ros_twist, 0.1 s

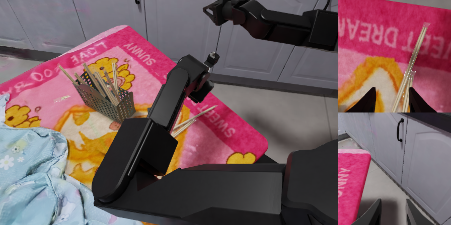R 547 -318 210, 92 -13 -37, -14 -99 0, 25. L 387 -37 127, 15 -33 -93, -99 -3 -15, 34. Camera 114 388 739, 38 -43 -82, -75 -66 0

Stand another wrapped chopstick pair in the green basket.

right_twist: {linear: {x: 0.000, y: 0.000, z: 0.000}, angular: {x: 0.00, y: 0.00, z: 0.00}}
right_gripper: {position: 0.026}
left_twist: {linear: {x: -0.044, y: -0.080, z: -0.069}, angular: {x: 0.37, y: 0.12, z: -0.64}}
left_gripper: {position: 0.035}
